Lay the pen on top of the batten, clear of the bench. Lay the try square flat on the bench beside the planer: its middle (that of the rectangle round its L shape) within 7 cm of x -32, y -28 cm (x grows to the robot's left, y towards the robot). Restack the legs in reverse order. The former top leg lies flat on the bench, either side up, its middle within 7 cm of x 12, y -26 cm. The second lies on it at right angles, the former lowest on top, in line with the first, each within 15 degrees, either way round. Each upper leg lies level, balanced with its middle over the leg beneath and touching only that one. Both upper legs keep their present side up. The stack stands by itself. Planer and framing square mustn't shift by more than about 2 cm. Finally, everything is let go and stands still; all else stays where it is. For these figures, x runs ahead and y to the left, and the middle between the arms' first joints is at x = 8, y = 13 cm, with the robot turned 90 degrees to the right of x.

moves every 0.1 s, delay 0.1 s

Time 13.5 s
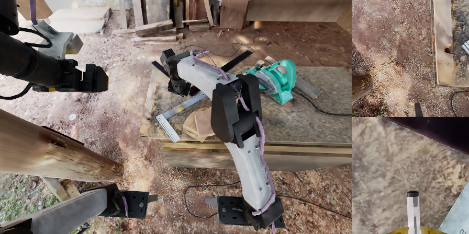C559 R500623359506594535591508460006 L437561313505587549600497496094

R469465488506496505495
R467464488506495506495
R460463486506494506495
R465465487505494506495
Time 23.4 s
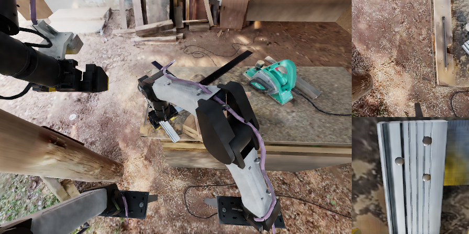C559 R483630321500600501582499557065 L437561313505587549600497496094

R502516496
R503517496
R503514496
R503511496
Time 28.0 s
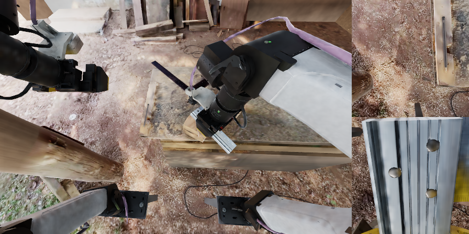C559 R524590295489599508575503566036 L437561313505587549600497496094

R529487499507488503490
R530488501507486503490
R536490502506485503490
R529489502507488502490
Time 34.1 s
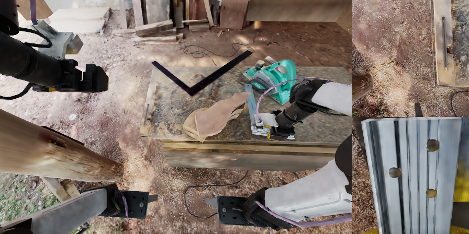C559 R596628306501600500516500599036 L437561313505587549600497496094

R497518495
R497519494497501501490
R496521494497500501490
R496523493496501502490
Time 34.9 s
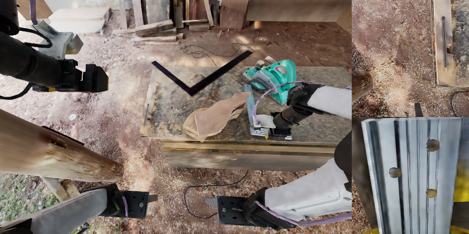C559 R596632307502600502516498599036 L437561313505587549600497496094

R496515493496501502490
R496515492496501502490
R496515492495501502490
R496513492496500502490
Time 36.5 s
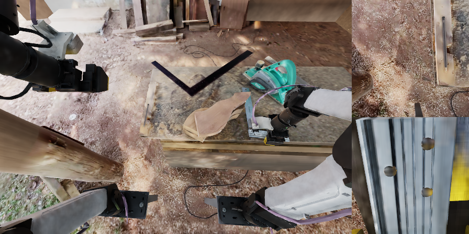C559 R596635306500600499516500599061 L437561313505587549600497496094

R500446501500506501500
R500444503502513501500
R496450500502520503500
R491461497500525505500
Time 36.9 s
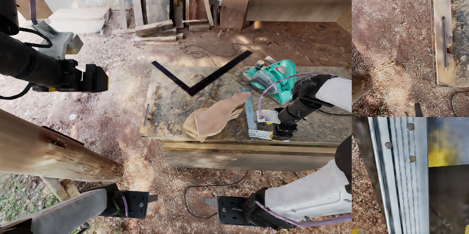C559 R596623307500600500522500598061 L437561313505587549600497496094

R489468497500528506500
R489470500501529505500
R489469502503530504500
R488469505504530504500
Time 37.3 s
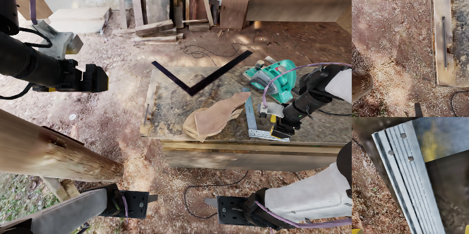C559 R594617307495600499545503589061 L437561313505587549600497496094

R487470506505530503500
R486472508506529503500
R485474508506529503500
R486474509506530503500
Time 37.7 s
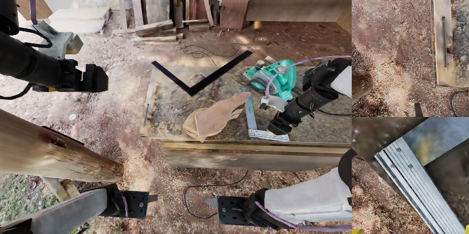C559 R590612307493600503568503573061 L437561313505587549600497496094

R486475509507530503500
R485476510507530502500
R485476510508530502500
R484477510508530502533
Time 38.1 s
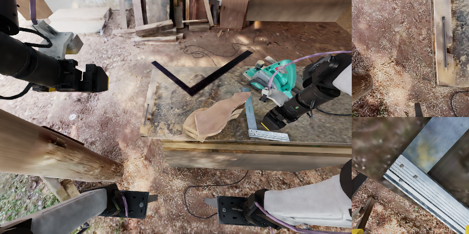C559 R586607309492599509585502552061 L437561313505587549600497496094

R484479510508531502532
R484481511508531501518
R484481512508531501500
R484480512508531500500
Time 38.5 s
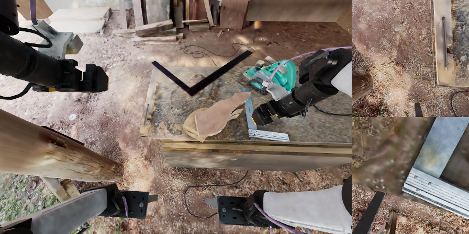C559 R580603310494599514596502527093 L437561313505587549600497496094

R485479513508531499500
R484479513509532498500
R483478513509532497500
R481477515509533496500
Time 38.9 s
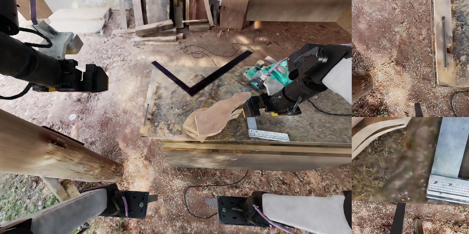C559 R573600312497598518600502501093 L437561313505587549600497496094

R480476516509533496500
R479475518510534496500
R478472520511534495500
R477475519511534495500
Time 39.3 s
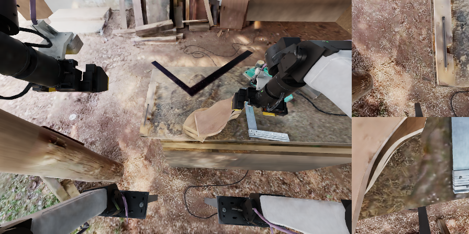C559 R563597315505598521597501475093 L437561313505587549600497496094

R476479519510535495500
R488485514507527496500
R490487514507526496500
R492488513507524495500
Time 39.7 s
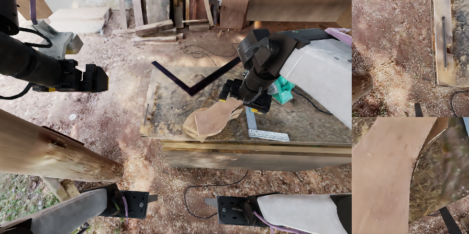C559 R553593319513596523588500452093 L437561313505587549600497496094

R488487514507522495500
R490488512507516495500
R495489511507515496500
R498489510507514495500
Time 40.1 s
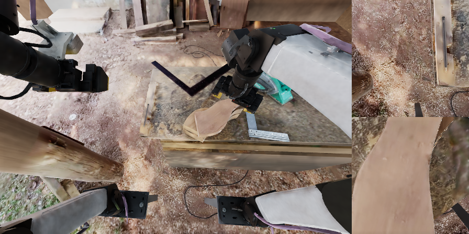C559 R548593321519596522579499438093 L437561313505587549600497496094

R496489511506512496500
R495490511506510496500
R496490510506509496500
R497490510506509496500
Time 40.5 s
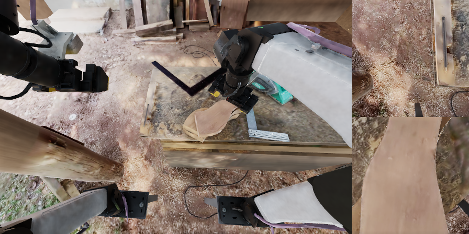C559 R546593322522595521572499431093 L437561313505587549600497496094

R496489510506509496500
R499489510506507496500
R501489508505505496500
R504489507505503496500
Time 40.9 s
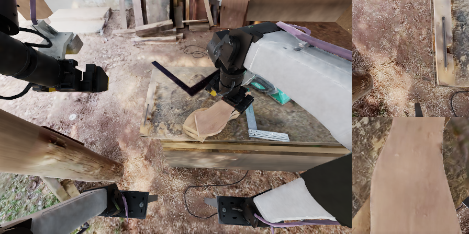C559 R543594323524595520568499427093 L437561313505587549600497496094

R504489508505502496500
R504489508505502496500
R503490508505502496500
R503491507504501497500
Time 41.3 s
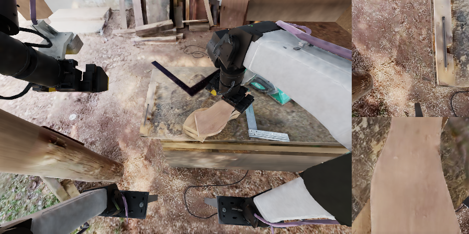C559 R544593323526594521566499425093 L437561313505587549600497496094

R502495504503500498500
R501498502
hold
hold
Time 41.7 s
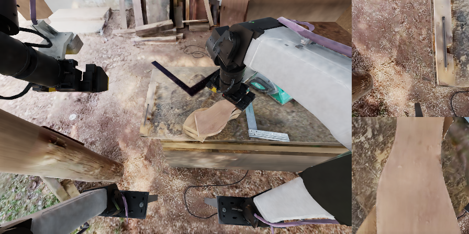C559 R544591325528593524566499425093 L437561313505587549600497496094

hold
hold
R507511507
R515522514
R517525516
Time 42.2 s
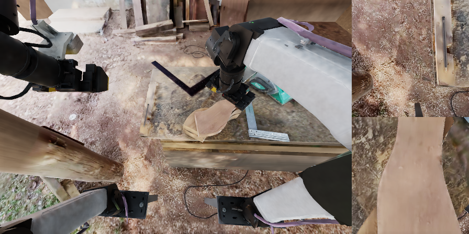C559 R545592325528593524566500425093 L437561313505587549600497496094

R515532514
R509534512
R505534508499497501500
R503530508500497502500
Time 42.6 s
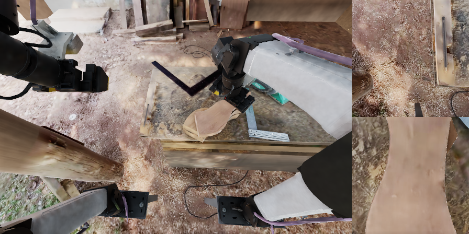C559 R549600328530593523565498424093 L437561313505587548600497496094

R502524508
R502520506
R501518504
R501517502
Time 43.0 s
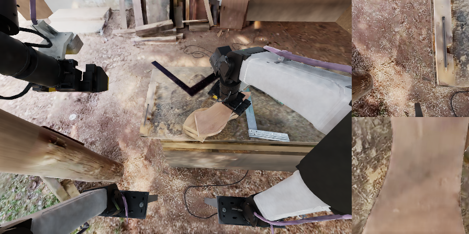C559 R550606330529592525567499426093 L437561313505587548600497496094

R501518501
R501517501
R501517500
R501517499
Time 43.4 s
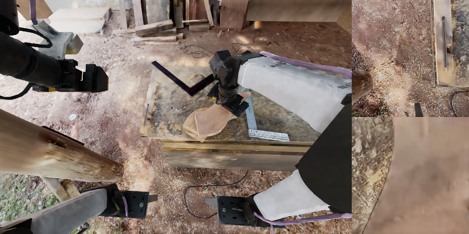C559 R550610330529592525567499426093 L437561313505587548600497496094

R501514499
R501511499
R501508499
R501508498
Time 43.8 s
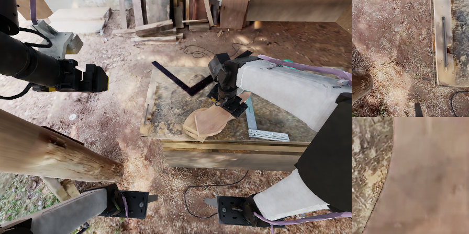C559 R550611330529592526567500426093 L437561313505587548600497496094

R501508498497500502500
R501508498497500502500
R501507498
R500504498
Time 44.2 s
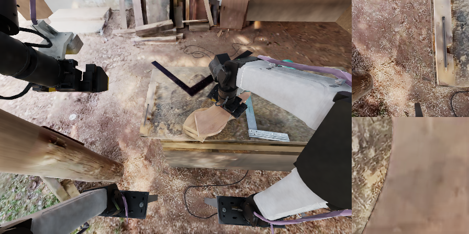C559 R550613330528593525567499426093 L437561313505587548600497496094

R500502498
R500500499
R500500500
hold
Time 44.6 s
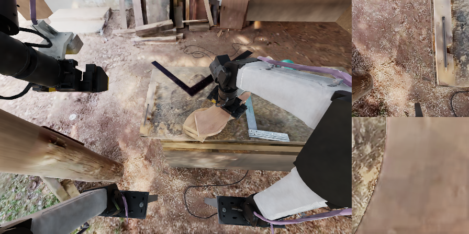C559 R550614330527593523567499426093 L437561313505587548600497496094

hold
R500499500501500500460
R500499501501500500460
R500499501501500500460
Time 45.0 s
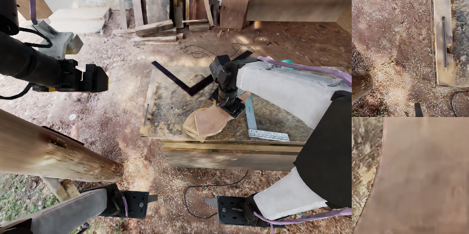C559 R550614330527593523567499426077 L437561313505587548600497496094

R500499501501500500460
R500499501501500500460
R500486501
R500472501
R494452501
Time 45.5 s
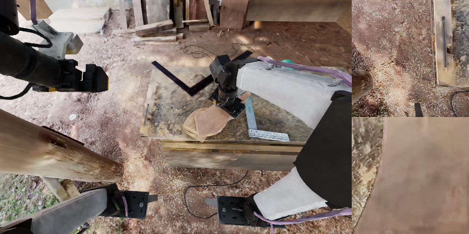C559 R550613330527593523567498426077 L437561313505587548600497496094

R488433504
R475442504
R464463499
R456485492497501498490
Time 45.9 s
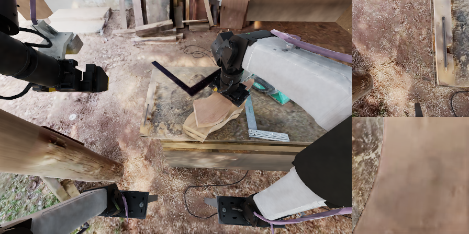C559 R546597333525593528568503426077 L437561313505587548600497496094

R469494491495503497490
R471492495499504497490
R471486500502505498490
R464485502503504498490
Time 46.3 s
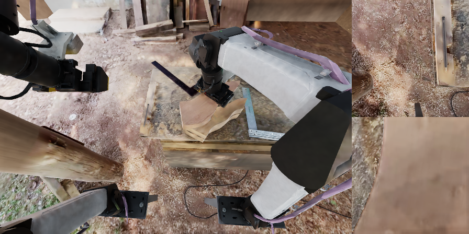C559 R533598332526594522569498427078 L437561313505587548600497496094

R469486501503503498490
R470491500502504498490
R471494500502505497490
R465495504502505497490
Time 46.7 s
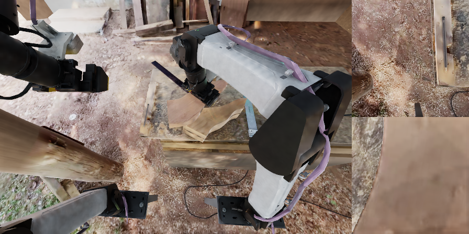C559 R521598333526594522568499427078 L437561313505587548600497496094

R472494502503504498490
R476502503502506498490
R483508505502508497490
R479515512502509498490
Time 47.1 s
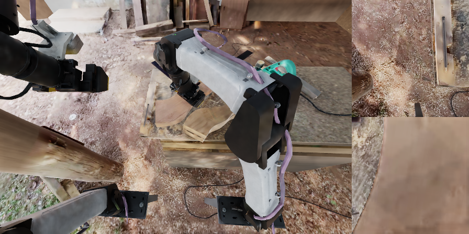C559 R510602336526594522566499425078 L437561313505587548600497496094

R484510508502507498490
R490515507502507498490
R497516507503508498490
R498519511504509498490
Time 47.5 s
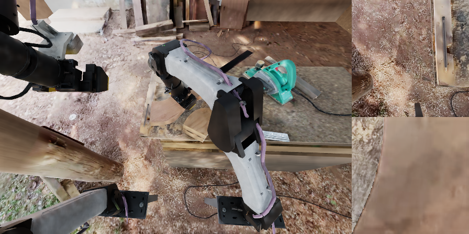C559 R505611339529594519561497421078 L437561313505587548600497496094

R498519512504508498490
R500518511503507498490
R501512509504506499490
R501506508505505499490
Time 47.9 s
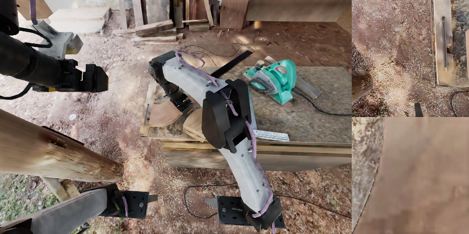C559 R504620341530594516556496417078 L437561313505587548600497496094

R501504507505504499490
R502505505503504498490
R503506503502503497490
R504506503502503497490
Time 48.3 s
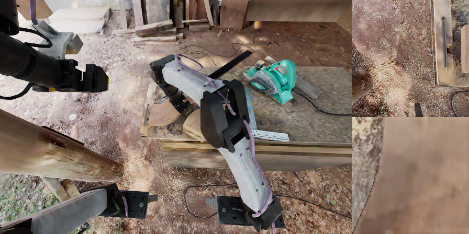C559 R503624343529594518554499416078 L437561313505587548600497496094

R504504503502503497490
R504503503502503497490
R504502502502503497490
R505499502502503497490
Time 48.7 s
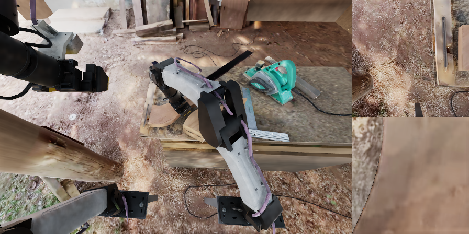C559 R502627343530594517553499415078 L437561313505587548600497496094

R505496502502502497490
R505495501502502497490
R505495501502502497490
R505495501502502497490
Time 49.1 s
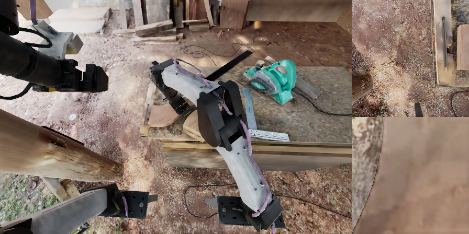C559 R502628343530594517552499415078 L437561313505587548600497496094

R505495500501501497490
R504495500
R503496499
R502496499
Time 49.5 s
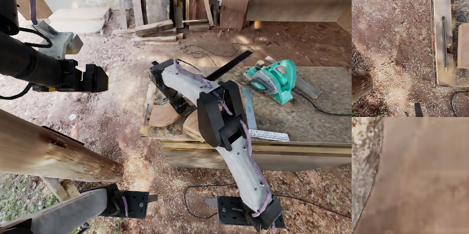C559 R503627343532593518551499414078 L437561313505587548600497496094

R500497500
R499497501
R499498501
hold
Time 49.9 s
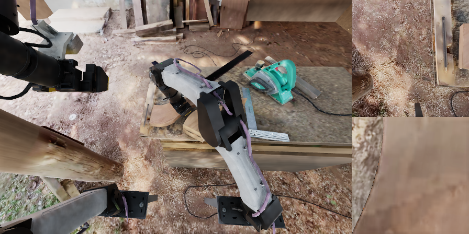C559 R504626343533593518551499414078 L437561313505587548600497496094

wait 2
R500507500
R500511500
R500515500
R500515499
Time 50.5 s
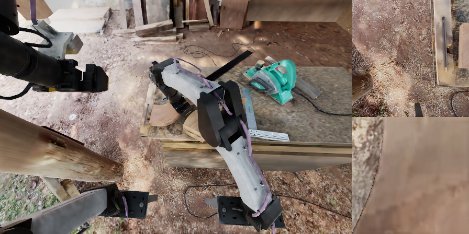C559 R503627343533593518551499414078 L437561313505587548600497496094

R499514500
R499514501
R499514501
R499516500
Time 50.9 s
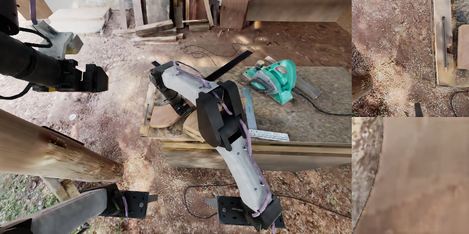C559 R504630343533593518551499414078 L437561313505587548600497496094

R500516500
R499513501
R499510501
R499507501
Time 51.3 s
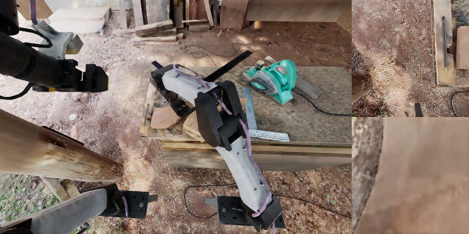C559 R504632343533593518551498414078 L437561313505587548600497496094

R499507500
R499507500
R499507500
R499505500
R500503501
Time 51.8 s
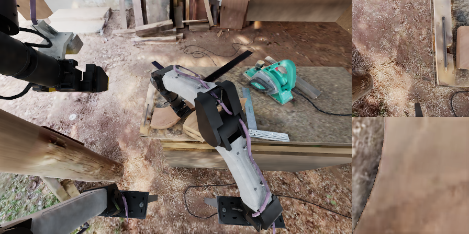C559 R504633343533593518551498414078 L437561313505587548600497496094

R500503501
R500503500501500500517
R500503500500500500517
R500503500500500500516
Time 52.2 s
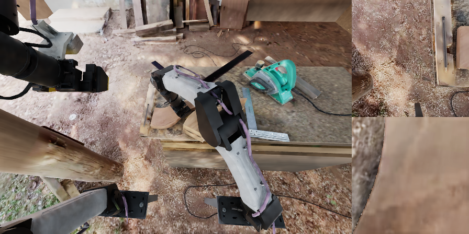C559 R504633343533593518551499414085 L437561313505587548600497496094

hold
R500499498
R500499498
R500486498
R500473498
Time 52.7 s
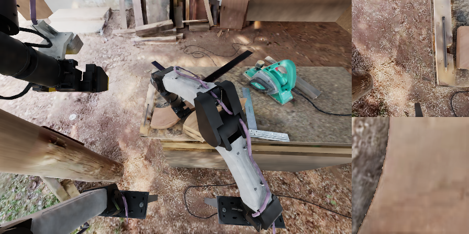C559 R504634344532593519551500414093 L437561313505587548600497496094

R500456499499499500500
R501445498499497500500
R501452498498489499500
R501465497496481497500
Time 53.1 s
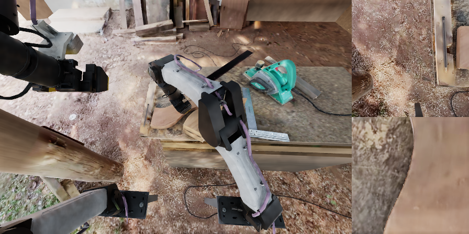C559 R502621346530593523552504415093 L437561313505587548600497496094

R500476499495475496500
R496474505498471497500
R494471508500469500500
R493468510502468502500
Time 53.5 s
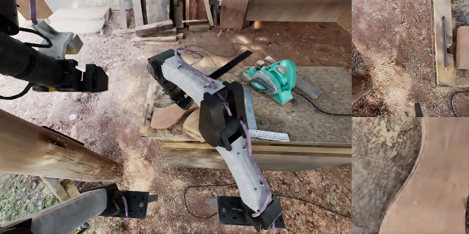C559 R502618346530593523569496427093 L437561313505587548600497496094

R496470508502468503500
R498474507501468504500
R499479505500468505500
R499481504499468506500
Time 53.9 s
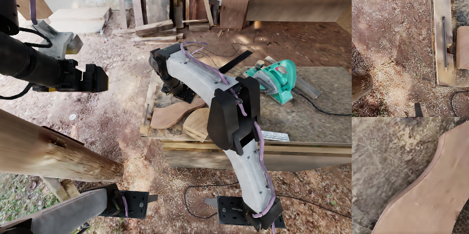C559 R503613347523593529586494450093 L437561313505587548600497496094

R499482502499467506500
R499481500499467507500
R500481498499466507500
R501481498499466507500
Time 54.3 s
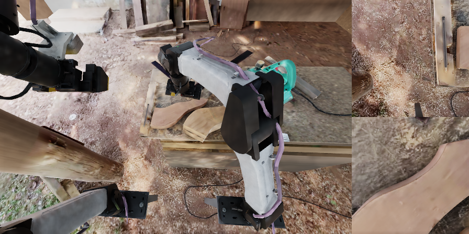C559 R507611346514595528597493476093 L437561313505587548600497496094

R502481497499466507500
R502482496499466506500
R503483494499466506500
R503483492498466506500
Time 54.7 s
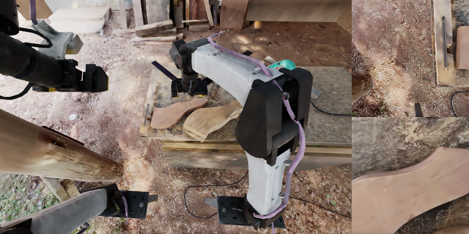C559 R512610345504597526600495504093 L437561313505587548600497496094

R504483491498466505500
R505483490498466505500
R507484486497466504500
R508485484496466503500
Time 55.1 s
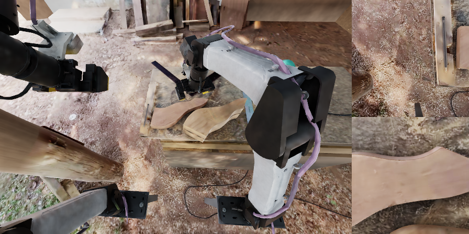C559 R516608343497598522595496532093 L437561313505587548600497496094

R509485483496466503500
R509485483496466503500
R509484483496466503500
R509483483497466502500
